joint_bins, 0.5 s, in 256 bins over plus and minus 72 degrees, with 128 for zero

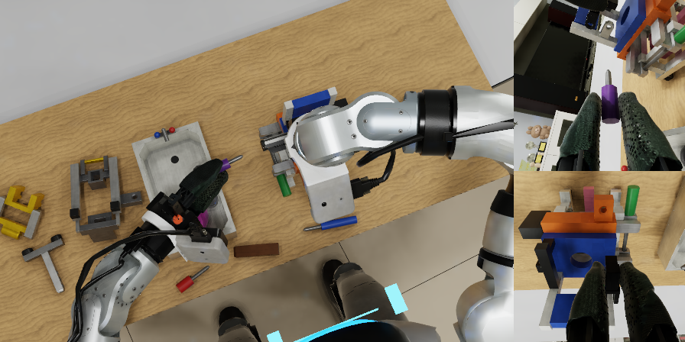R joints -104 -54 86 -8 2 -19 77, 284 -65 183, 25 -2 -97, 7 100 0, 10. L joints -23 61 -29 -8 13 -29 -14, 302 45 155, 50 -86 -9, -32 -8 -94, 12. Camera 85 78 951, 24 -10 -97, -38 -92 0

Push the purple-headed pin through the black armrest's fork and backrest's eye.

128 128 128 128 128 128 128 0 117 117 123 139 154 119 141 0
